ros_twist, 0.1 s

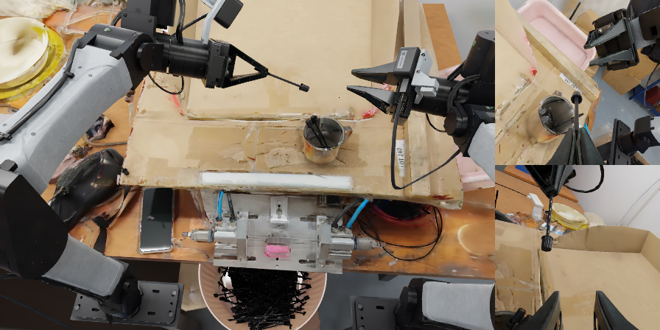R 332 -138 334, 31 95 -9, 86 -23 45, 24. L 327 26 359, 12 -94 -32, -76 -29 58, 4. Camera -81 -4 778, 48 7 -87, 7 -100 -4

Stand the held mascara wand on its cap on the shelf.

right_twist: {linear: {x: -0.021, y: 0.001, z: -0.024}, angular: {x: -0.33, y: 0.38, z: -0.20}}
right_gripper: {position: 0.024}
left_twist: {linear: {x: -0.036, y: 0.089, z: -0.037}, angular: {x: 0.39, y: 0.14, z: 0.19}}
left_gripper: {position: 0.000}
